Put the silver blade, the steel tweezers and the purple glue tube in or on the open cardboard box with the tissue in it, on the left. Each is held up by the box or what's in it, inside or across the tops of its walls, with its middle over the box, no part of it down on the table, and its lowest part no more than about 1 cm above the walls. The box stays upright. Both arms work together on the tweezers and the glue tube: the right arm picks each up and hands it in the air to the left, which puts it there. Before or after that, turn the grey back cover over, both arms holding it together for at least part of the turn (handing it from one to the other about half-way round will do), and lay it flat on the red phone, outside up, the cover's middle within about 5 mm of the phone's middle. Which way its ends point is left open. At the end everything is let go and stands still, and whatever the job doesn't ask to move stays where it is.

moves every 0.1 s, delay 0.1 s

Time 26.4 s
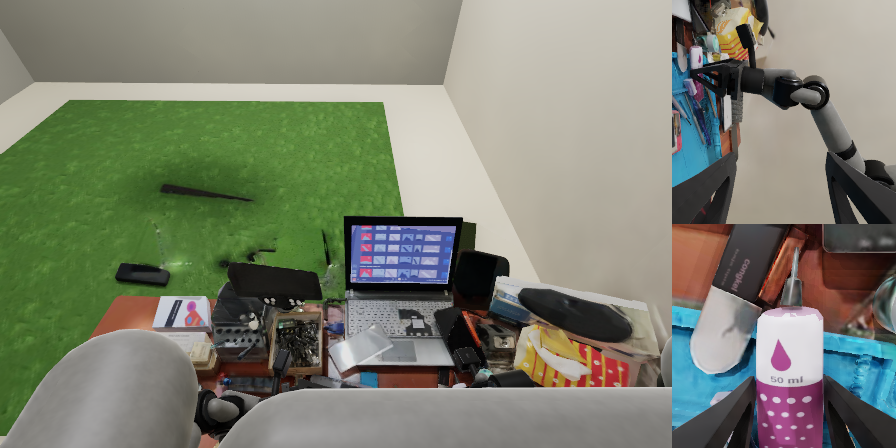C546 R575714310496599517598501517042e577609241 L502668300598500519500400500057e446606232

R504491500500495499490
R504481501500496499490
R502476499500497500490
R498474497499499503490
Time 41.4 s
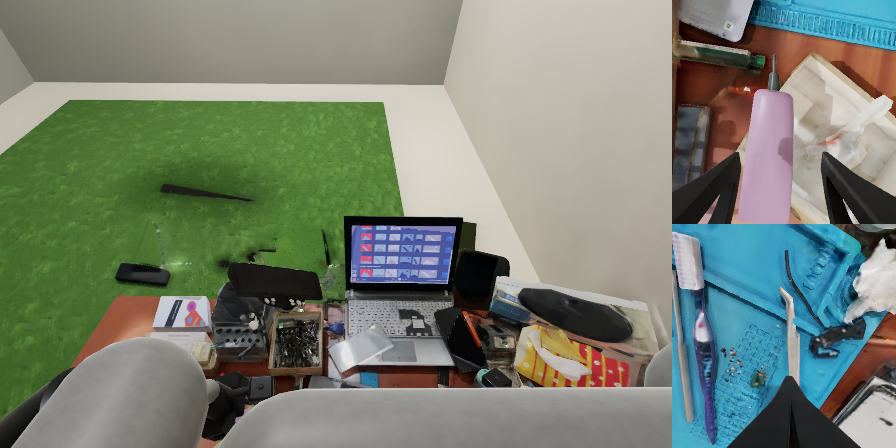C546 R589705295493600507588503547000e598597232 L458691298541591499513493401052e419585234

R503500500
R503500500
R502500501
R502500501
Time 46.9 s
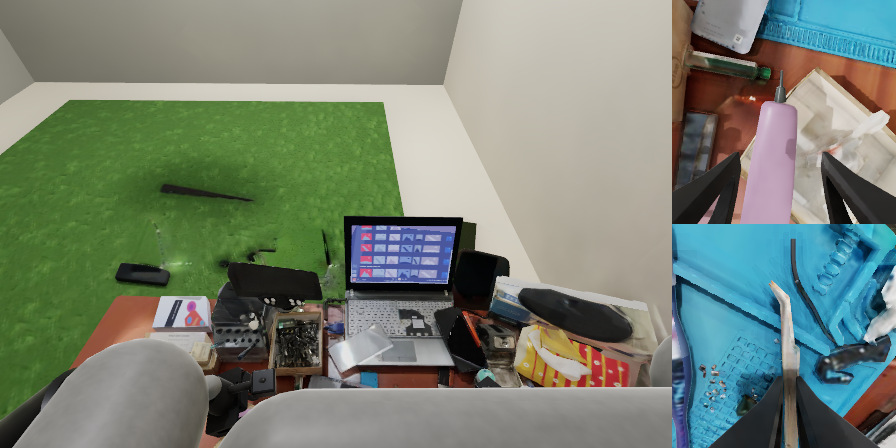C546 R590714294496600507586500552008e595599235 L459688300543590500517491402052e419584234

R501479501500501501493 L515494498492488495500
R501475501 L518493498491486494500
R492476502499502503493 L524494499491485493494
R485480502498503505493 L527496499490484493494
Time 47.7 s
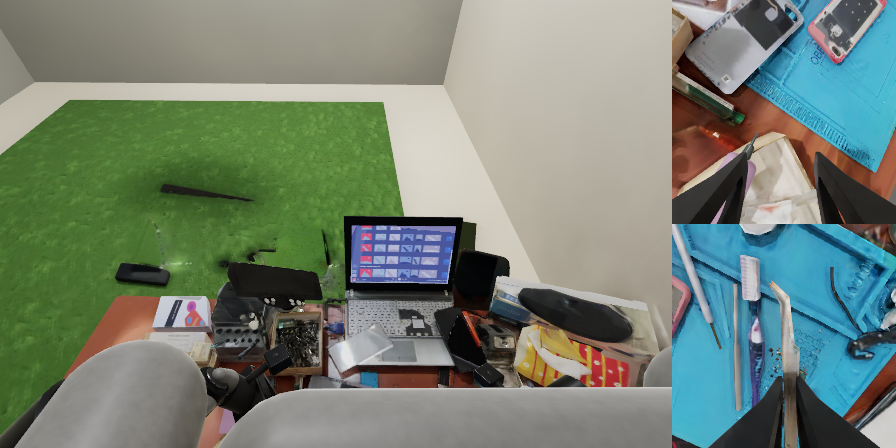C546 R580699294485599502589512545008e599596232 L474683299557582498549464420043e425590231

R469493512497506511493 L519498500493488495500
R470493512498505511493 L520497502494489495500
R471492514499505511493 L520497501494489496495
R466493512497507512493 L521497501493488495495
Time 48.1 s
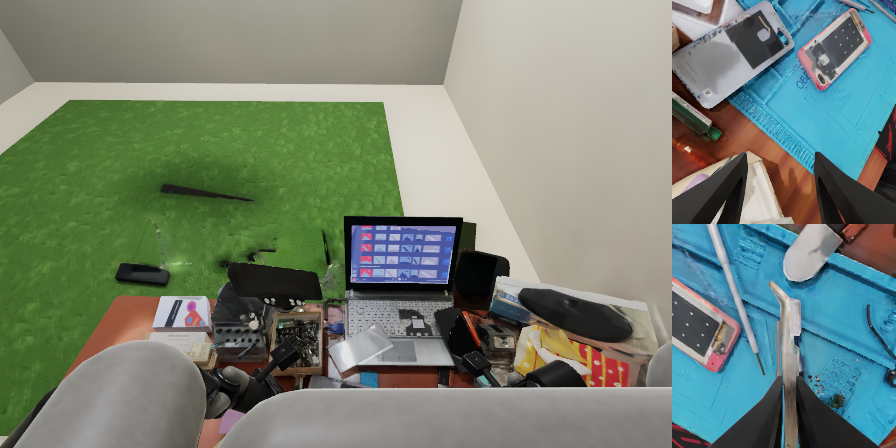C546 R570696298473596501589524537008e596599234 L480683299561579499557455432041e429594230

R470494512497506510493 L521497501494490495500
R470493514498506511493 L518498501494489496500
R467493511497507512493 L520497501493487495500
R471495509497506511493 L519497501494489495500
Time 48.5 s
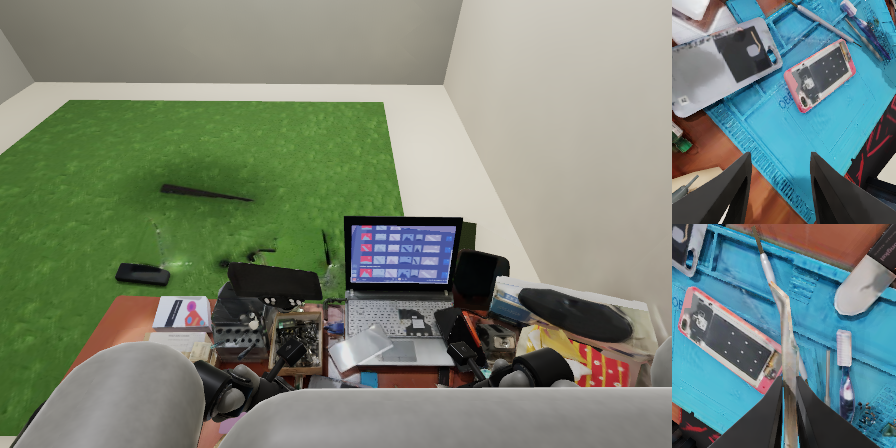C546 R558693301460592500588538529008e591602236 L487681299566575502564445446037e435599228

R471494511497506511493 L519498500494489496495
R468493513496506512493 L520497502493487496495
R471493511497506511493 L520497501494489495500
R471492513498506510493 L520497500494489495500
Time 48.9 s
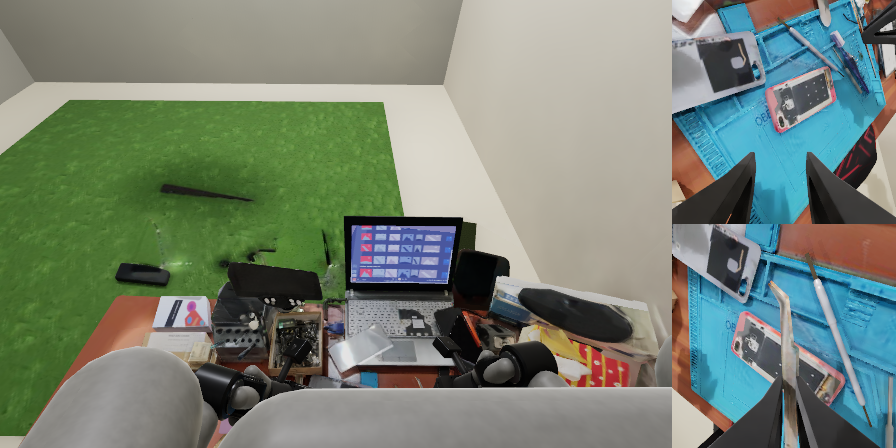C546 R546691304448585499584551520008e585606238 L495680299570571506568437462032e443603225

R466493511497507512493 L520497501493488495500
R472494511497506510493 L519497501494490495500
R475494512498505510493 L517497501494490496500
R476493512498506510493 L515498501494489497500
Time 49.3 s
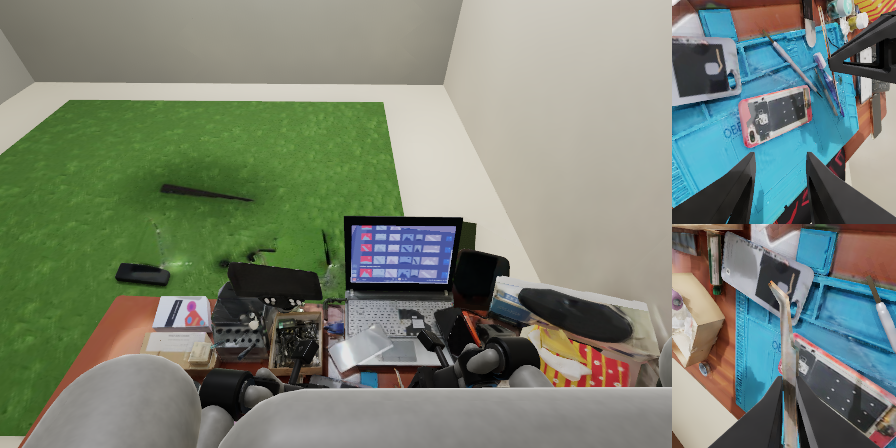C546 R534689307437578500577563511008e578609240 L502679299573568510568430478032e453607223

R476494511498506509493 L517497500494490496500
R483496508498504506493e495503507 L512498500496494497500e510504498
R487498505498503505493e499501506 L508499502497495498500e505502500
R491498507500502504493 L507500501498496498500
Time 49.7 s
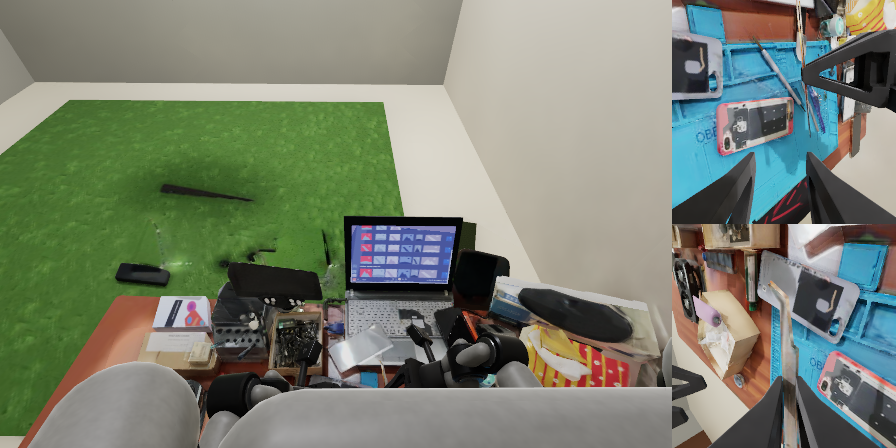C546 R525686309428570501570571504008e573611242 L507677299575565515566426491032e461609221

R492499507500502503493 L507501500497496498500
R491498506499502503493 L507500500497496498500
R491497507500502504493 L505501499497497499500
R494499506500502503493 L504502498498498499500
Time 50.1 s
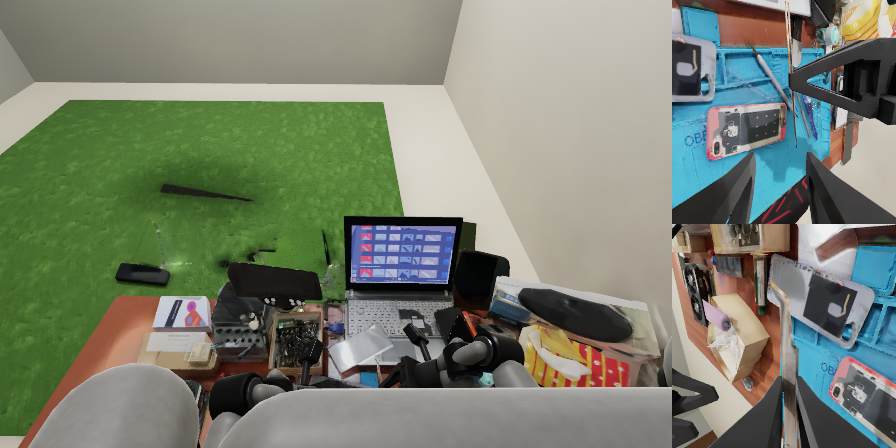C546 R523685310426568502568574502008e572611243 L509676300575564517565424496032e463609221

R495500504 L504502499498498499500
R493498505500502503493 L504502499498497499500
R493498505500502503493 L504501499498497499500e500501499
R496500503 L503502498e497500500
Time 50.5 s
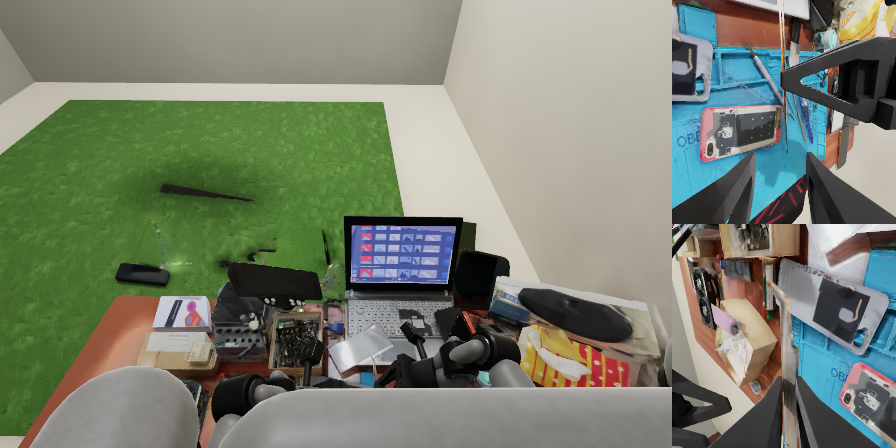C546 R520685311425566503566575500008e571611243 L511676300576563518564423499032e465610220

R498501502e504500503 L501503499
R500501502e505500503 L499504499
R501501503 L499503499
R503502504 L500503499
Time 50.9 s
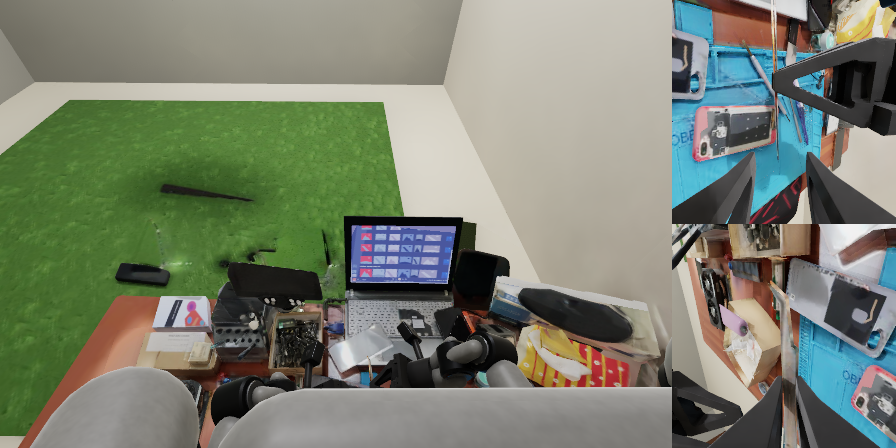C546 R518684311423564503564577499008e571611244 L511676300576562519563423501032e465610220

R503502504 L500502500
R501501503 L500502500
hold
hold
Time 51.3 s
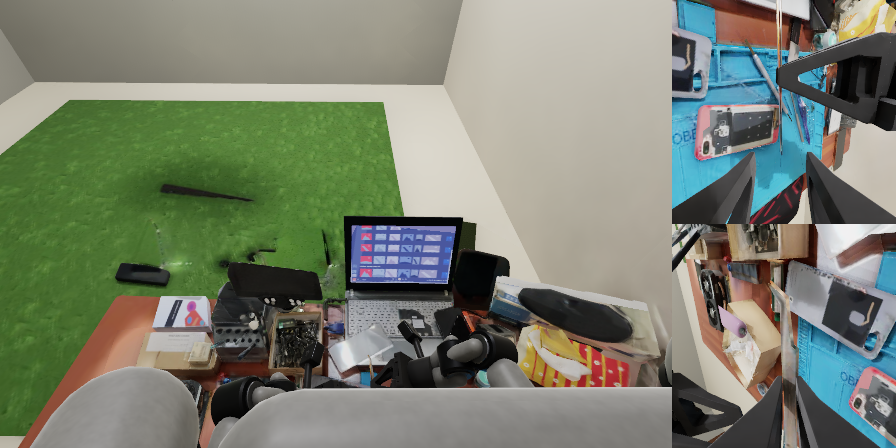C546 R518684312423564503564577499008e571611244 L511677299576563518564423501032e465610220

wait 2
L504504501
L507507502
L513512503500499500500
L517515506
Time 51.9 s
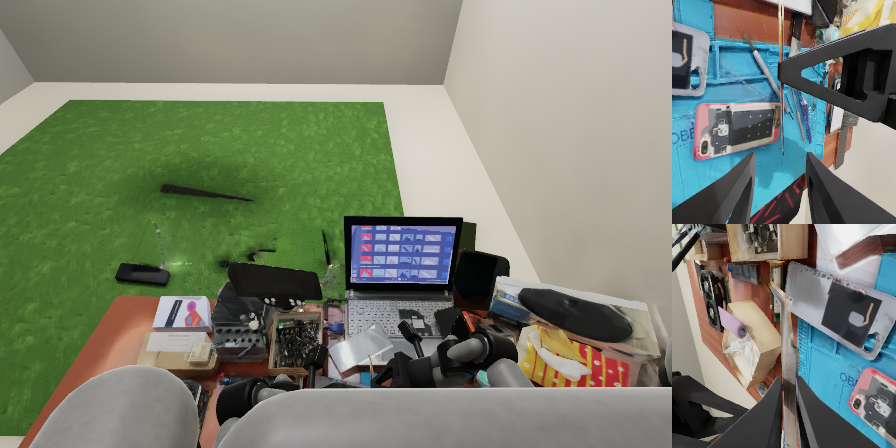C546 R519684312423564503564577499008e571611244 L513679299575563517564423501032e466610221

L518514506
L514512506
L508508506
L506504504
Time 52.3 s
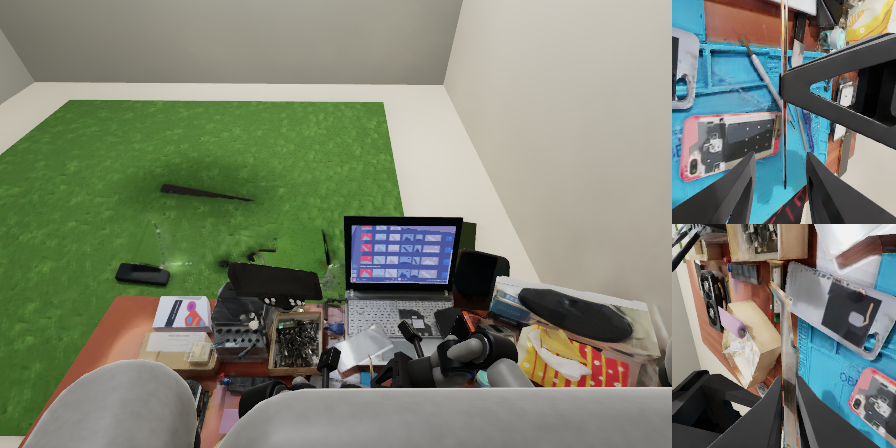C546 R519684312423564503564577499008e571611244 L519684300575563518564423502032e468611223

Re506499502 L502502503500499499468e496501504
Re506499502 L501500503500499499468e495501503
R501502499 L500499502500500500483
L498501501500500500495
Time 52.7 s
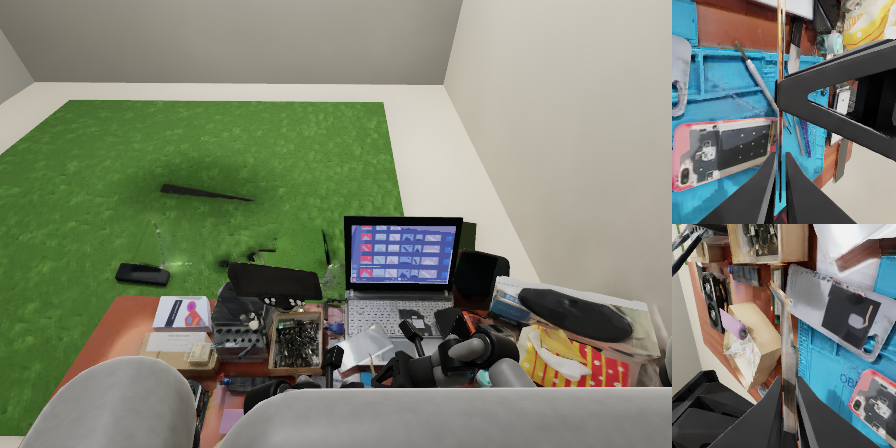C546 R519684312423564504564577499008e573611245 L521684301576563519563423502006e468611225

L498501501
hold
R500501498499500500517
R501501499499500500517
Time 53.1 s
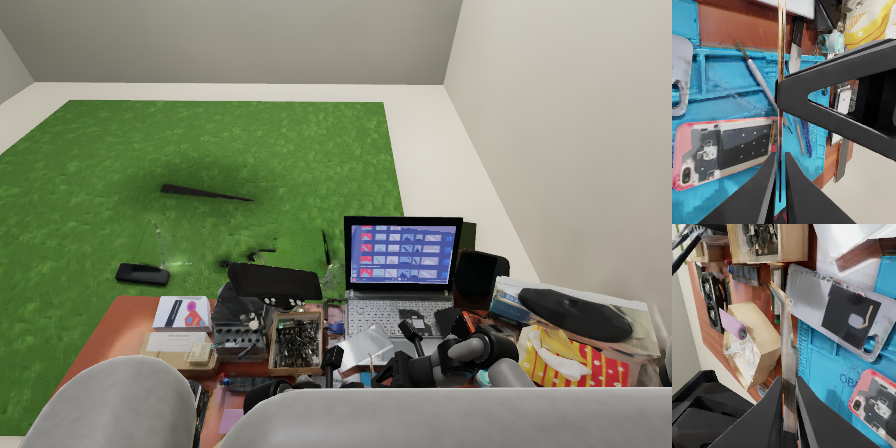C546 R519684312423564504564577499009e573611245 L520685301576563518564423502005e468611225

R501502500500500500514
hold
hold
hold
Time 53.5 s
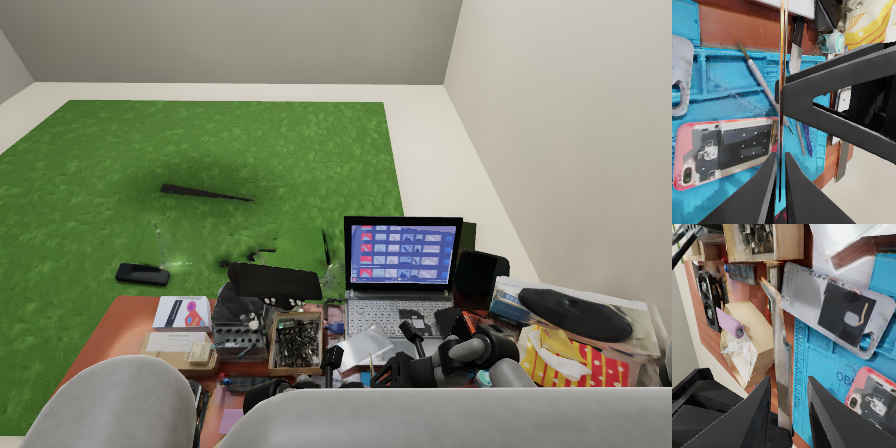C546 R519684312424565503565576499023e573610245 L520685301576563518564423502005e468611225

hold
R501498500
R504496500
R510494499 L499499499501501501496
R514492499501499498500 L498496499501503501496
R517493497501498496500 L492494498503506503496
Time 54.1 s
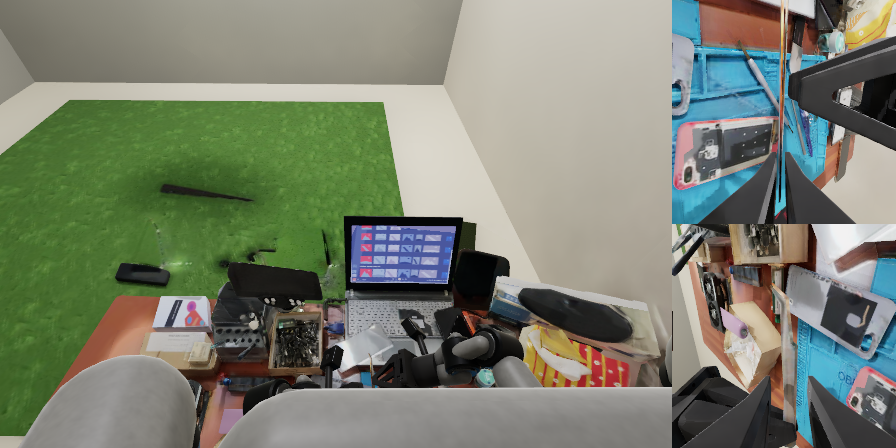C546 R521682313423564504564577500023e574610245 L520684301575563518564423502005e467611225

R517494494501496495500 L488491497504509504496
R517499494502494492500e518494498 L482490494506513506496
R516502495504493489500e519493500 L477492492507515507496
R513504495505492488500 L472496490508516508496
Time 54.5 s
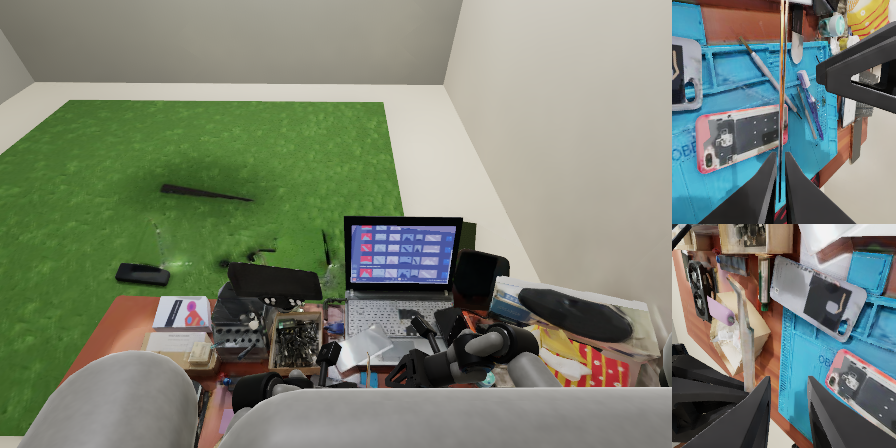C546 R528680310429570500570571506023e579608244 L515681299574566512567427488005e458609225

R513503500506492489500 L469499489508517508496
R513505499505492488500 L468502488508517508496
R514505499505492488500 L467503488508517509496
R512504498505491488500 L468502487508517508496
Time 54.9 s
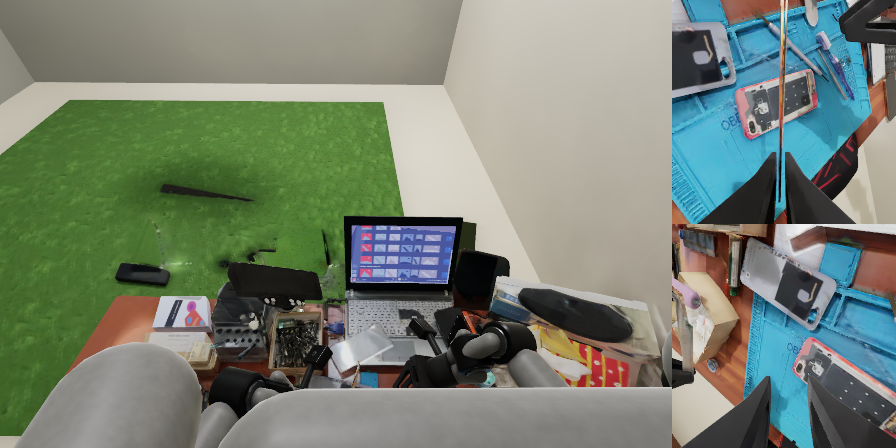C546 R532682309440580498579559518023e584606244 L503680295568573503569437466005e442603227

R513505499506491487500 L468501487509517508496
R513504500506492488500 L467502487509517508496
R513504499506492488500e513493506 L469503486507517508496e467472510
R513504500506491488500e513492508 L469503484507517508496e469472511
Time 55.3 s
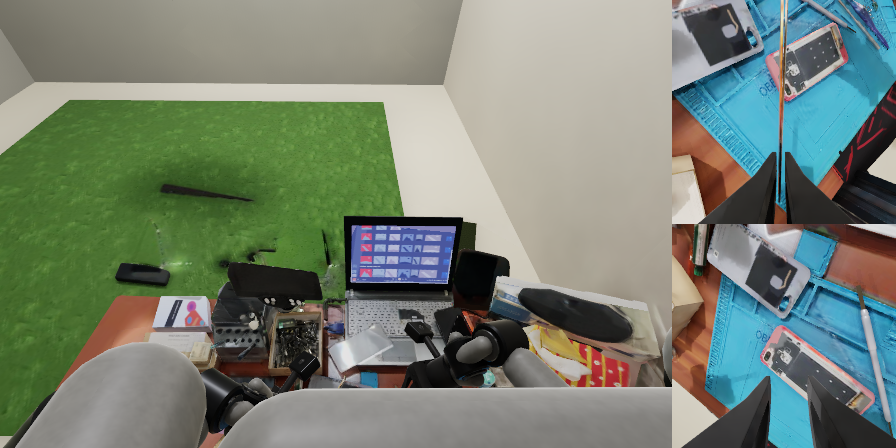C546 R536684307455589497584544532023e587604245 L490681290560580497565450443005e429593229

R513504500505491488500 L467502486508518508496
R514504502506492488496 L466502488508518508496
R512503500506492488500 L468503486507517508496
R513503499505492488500 L469503485507517507496
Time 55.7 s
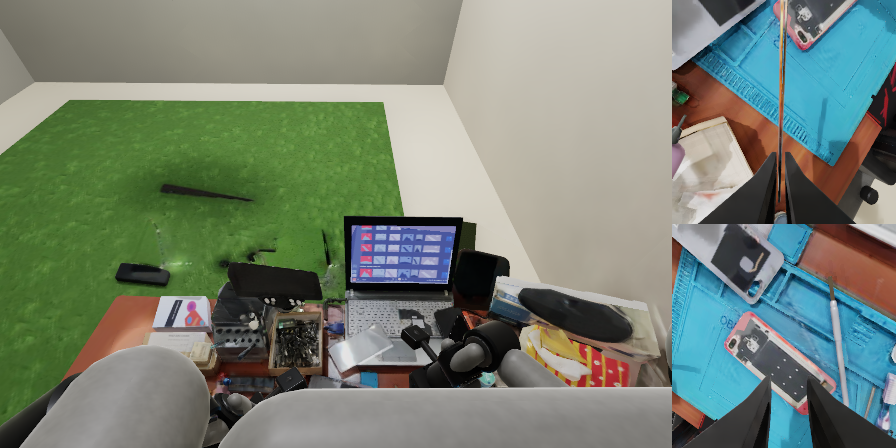C546 R540686306470595498585528545021e591602248 L477681285550586493553463424005e418582233

R512503499505491489500 L469503485508517507496
R513503501506492489500 L468503486508517508496
R513504501506492489500 L469503485507517508496e485469521
R510506501505493491500 L469502486507517508496e488470522
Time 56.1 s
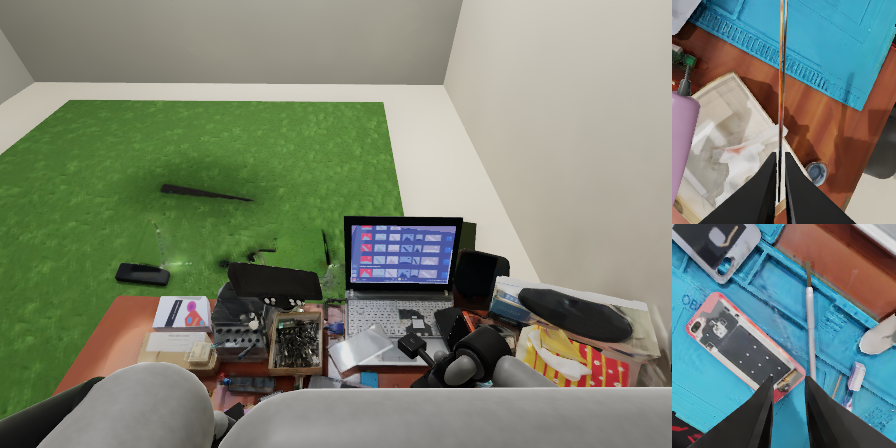C546 R545688305485599502582512556019e592600249 L465682279540591492537476410005e411571237

R508508502504495492500e496504499 L465502489508517508496
R508512502502497494500e493506498 L463503493510517509496
R502513498500499497500 L469503488507515508496
R499511495 L481503489504510505496
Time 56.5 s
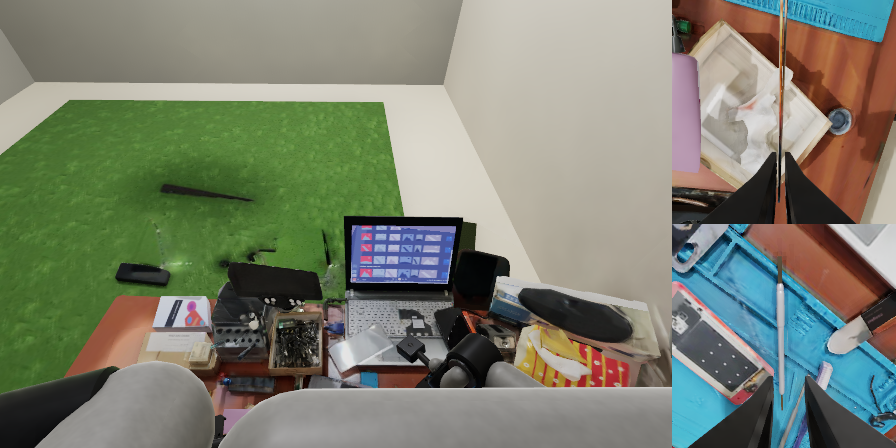C546 R549690307495600507579499562019e592600249 L453682275528596495517490402005e407560244

R498510496 L485504490503508503496
R498510498 L486505492503508503496
R498510498 L485506491503507504496
R498507499 L491505493502505502496
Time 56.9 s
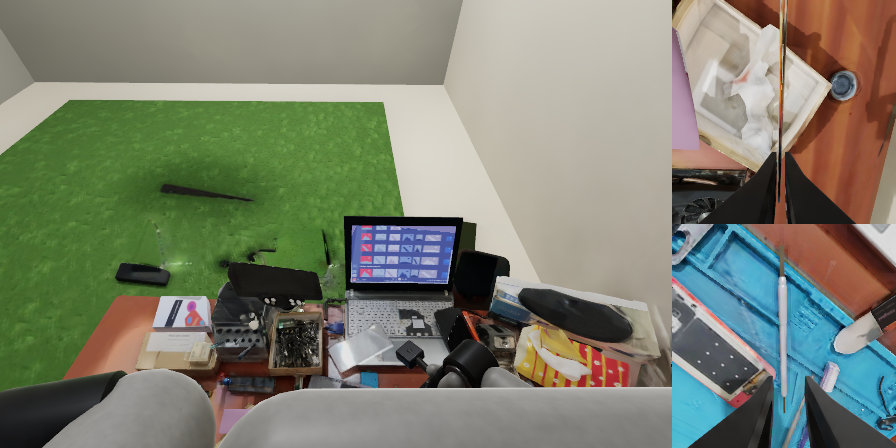C546 R549694305496600506579499562019e590601249 L446683273522598497506496400005e407557247

R498507499 L494505494502504501496
R497507499 L494505495502504501496
R498506500e495505496 L494506495502504502496
R498505501e495505496 L495505496501504502496
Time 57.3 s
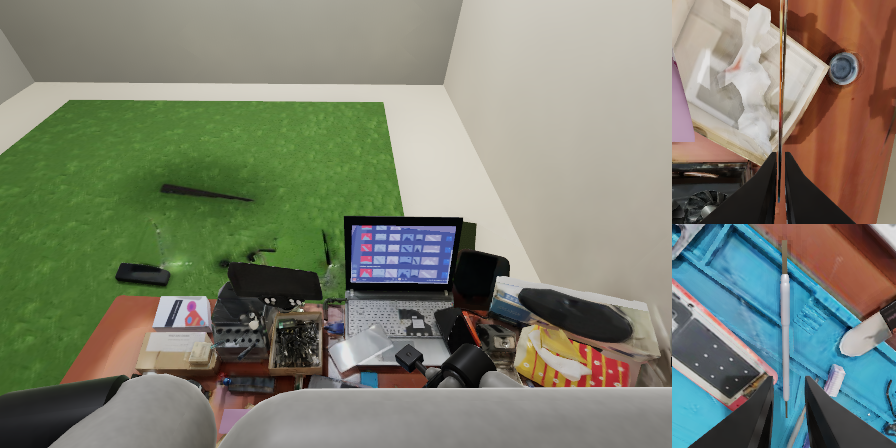C546 R549696305496600506579499562019e589602249 L443685271519598498500498400005e407557247

R497505499 L497506497
R497506496 L497507498501502501496
R499505497 L498506499
R498503498 L502504498
